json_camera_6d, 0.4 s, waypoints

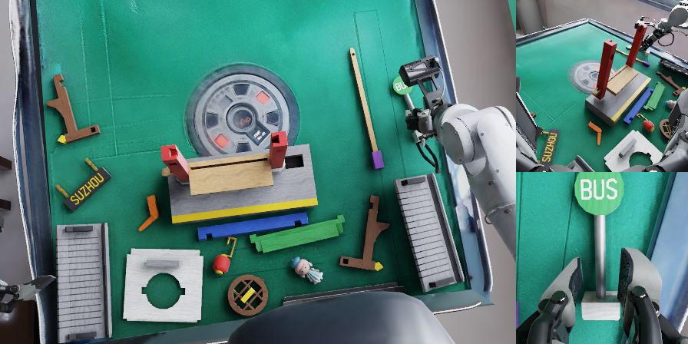R 328 -124 1161, -15 -26 95, 94 -33 6, 33. L -332 100 811, 70 -70 15, 71 65 -28, 120. Camera 1147, 0 -17 -98
{"right": {"position": [0.328, -0.124, 1.161], "rotation": [-0.296, -0.908, -0.296, 0.944, -0.326, 0.058], "gripper": 0.033}, "left": {"position": [-0.332, 0.100, 0.811], "rotation": [-0.097, -0.302, -0.948, 0.705, 0.652, -0.279], "gripper": 0.120}}

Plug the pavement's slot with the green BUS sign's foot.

{"right": {"position": [0.325, -0.128, 1.175], "rotation": [-0.299, -0.907, -0.298, 0.942, -0.330, 0.058], "gripper": 0.032}, "left": {"position": [-0.332, 0.100, 0.812], "rotation": [-0.097, -0.301, -0.949, 0.705, 0.652, -0.278], "gripper": 0.121}}
